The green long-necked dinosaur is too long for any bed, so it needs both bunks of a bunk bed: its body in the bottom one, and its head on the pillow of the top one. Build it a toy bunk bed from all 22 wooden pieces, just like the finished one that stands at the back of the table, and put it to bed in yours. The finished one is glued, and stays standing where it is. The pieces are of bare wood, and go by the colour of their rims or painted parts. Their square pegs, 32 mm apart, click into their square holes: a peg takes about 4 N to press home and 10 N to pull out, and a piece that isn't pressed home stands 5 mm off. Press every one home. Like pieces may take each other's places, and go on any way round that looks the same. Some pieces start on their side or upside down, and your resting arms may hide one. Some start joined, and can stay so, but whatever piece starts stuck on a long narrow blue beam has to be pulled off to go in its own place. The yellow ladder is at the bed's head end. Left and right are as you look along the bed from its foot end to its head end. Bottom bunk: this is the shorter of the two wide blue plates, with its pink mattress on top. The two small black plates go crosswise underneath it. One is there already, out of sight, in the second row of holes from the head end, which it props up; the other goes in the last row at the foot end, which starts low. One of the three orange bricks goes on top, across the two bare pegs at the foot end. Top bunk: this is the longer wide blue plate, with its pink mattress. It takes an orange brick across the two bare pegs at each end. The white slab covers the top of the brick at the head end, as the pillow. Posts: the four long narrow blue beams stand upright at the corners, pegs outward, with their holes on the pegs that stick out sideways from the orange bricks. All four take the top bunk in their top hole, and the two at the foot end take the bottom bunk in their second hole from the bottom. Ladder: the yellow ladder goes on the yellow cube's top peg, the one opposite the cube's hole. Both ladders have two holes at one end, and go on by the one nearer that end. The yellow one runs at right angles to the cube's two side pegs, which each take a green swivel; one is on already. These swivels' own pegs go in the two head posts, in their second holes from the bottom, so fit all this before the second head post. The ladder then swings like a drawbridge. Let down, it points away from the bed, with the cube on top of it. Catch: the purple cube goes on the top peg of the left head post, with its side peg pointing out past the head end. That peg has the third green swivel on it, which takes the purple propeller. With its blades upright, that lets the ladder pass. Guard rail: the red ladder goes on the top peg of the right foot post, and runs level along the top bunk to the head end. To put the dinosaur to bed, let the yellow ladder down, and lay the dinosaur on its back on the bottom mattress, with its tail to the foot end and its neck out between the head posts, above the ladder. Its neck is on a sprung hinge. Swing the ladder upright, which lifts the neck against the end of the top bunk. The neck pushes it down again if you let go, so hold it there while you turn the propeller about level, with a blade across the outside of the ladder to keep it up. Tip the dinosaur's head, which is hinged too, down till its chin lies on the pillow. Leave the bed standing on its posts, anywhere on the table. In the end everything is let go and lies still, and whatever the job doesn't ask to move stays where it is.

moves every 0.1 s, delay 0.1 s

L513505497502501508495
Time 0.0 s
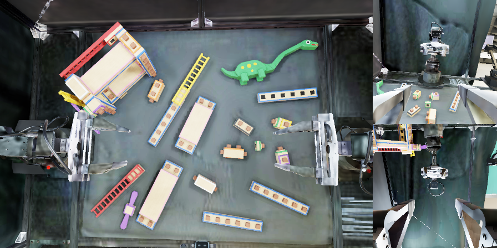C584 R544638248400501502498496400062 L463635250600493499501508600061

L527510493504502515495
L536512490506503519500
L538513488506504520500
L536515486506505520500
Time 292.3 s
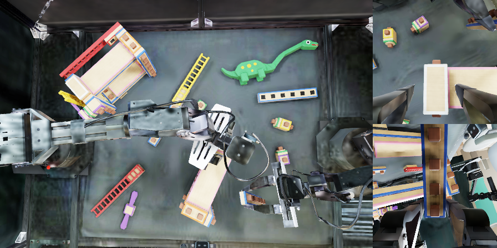C584 R531663221407535487503474404031 L519667252546586480543497590054

R505494527508510506490 L499512498
R507497532510512505490 L497509498
R506497527509511504490 L496508499
R507500527509511503490 L497505499
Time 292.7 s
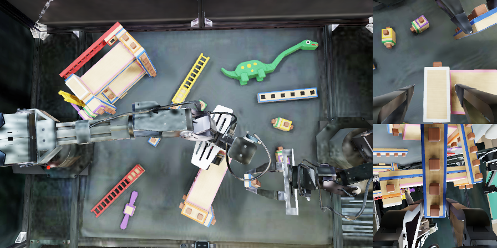C584 R532661230404529501494482402031 L520669252546587480543498590054

R508502526509510502490 L498504500
R508503526509510502490 L498502500
R505506522508508501490 L498502500
R502508518506506500490
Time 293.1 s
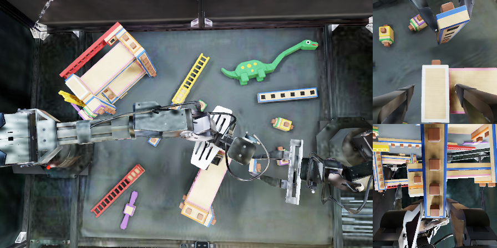C584 R535661240404524516481492402031 L519670251545587480544499590054

R500509515506505500490
R499509514505505500490
R499507509504503499490
R498508505502502499490 L500499501500500500460
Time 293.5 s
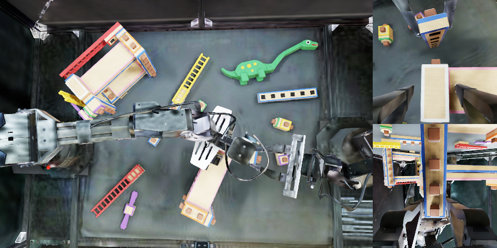C584 R536663244405522521477496403031 L519670251545587480544499590054

R496509503 L500498501500500499460
R495511503 L500499500500500500460
R495511503 L501498500500500499470
R496510503 L501498500500500499470
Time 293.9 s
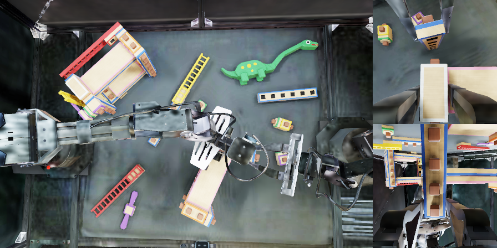C584 R535665244405522522477496403031 L519670251544587479544499590031

R497508502 L501498500500500499470
R498505502
R498504501
R498504502
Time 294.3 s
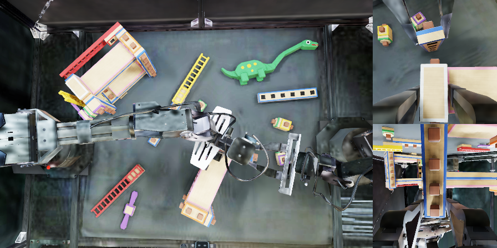C584 R534666245405522522477496403031 L519670251544587479544499590031

R498503501
R499503501
R499502501
hold
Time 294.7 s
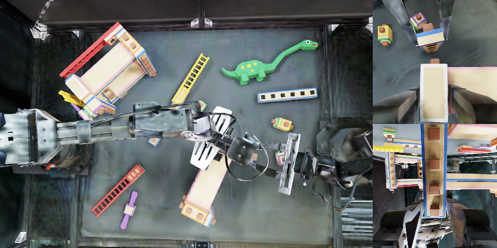C584 R534667245405523523476497403031 L519670251545587479544499590031

hold
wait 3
L500495500
L500491500
L499487500
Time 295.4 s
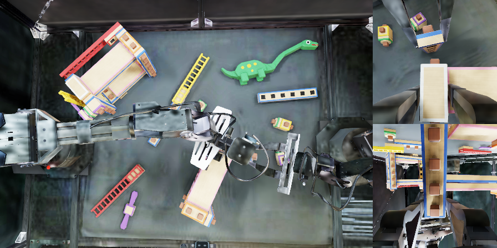C584 R534667245405523523476498403031 L519670251545587479544499590031

L500484500
L500486500
L500489500
L501490499
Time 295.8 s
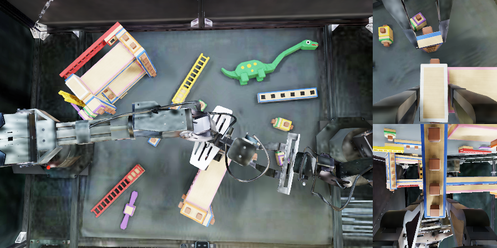C584 R534667245405523523476498403031 L519668251544588480545498589031

L501491499
L501491499
L501491499
L501491499
L501492499
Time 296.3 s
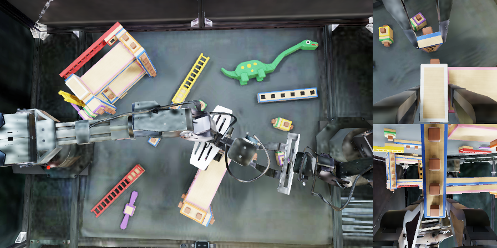C584 R534667245405523523476498403031 L519668251544588480545498589031

L500495499
L500496500
L501497500
hold
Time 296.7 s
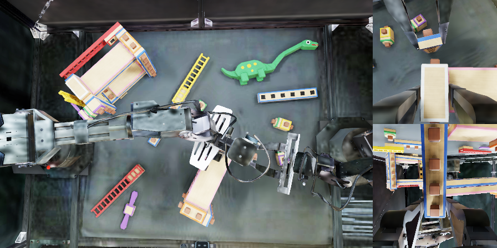C584 R534667245405523523476498403031 L519667251544587480544498590031

hold
hold
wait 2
R497499501500499499490
R495498502
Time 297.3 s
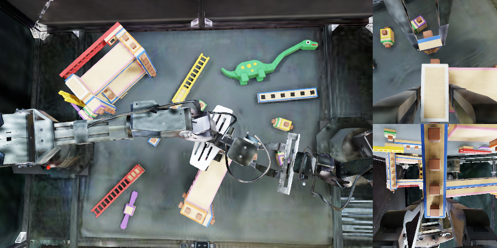C584 R534667245405523523476498403031 L519666251545587479544498590031

R494495502
R493494501499500500490
R492493500
R494493501
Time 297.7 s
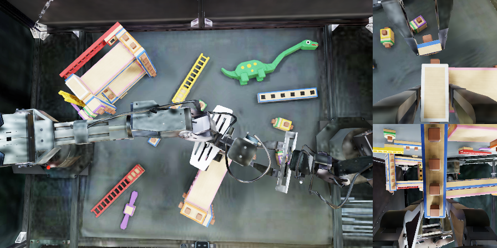C584 R532667246406525522476497403031 L519666251545587479544498590031

R496495500
R497496499
R498497499
R498497499
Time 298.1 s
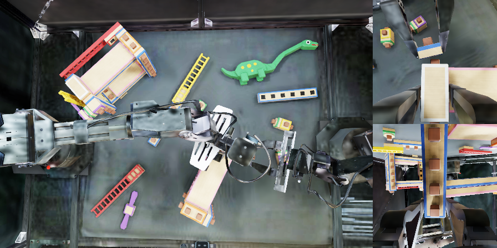C584 R531666246406525522476497403031 L519666251545587479544498590031

R498497499
R499497499
R499498499
hold
hold
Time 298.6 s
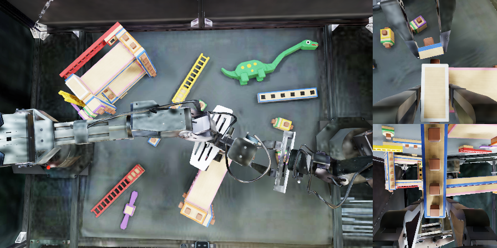C584 R531666246406525522476497403031 L519666251545587479544498590031

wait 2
R499500501500501500490
R497499502
R497500502
R499500502
hold
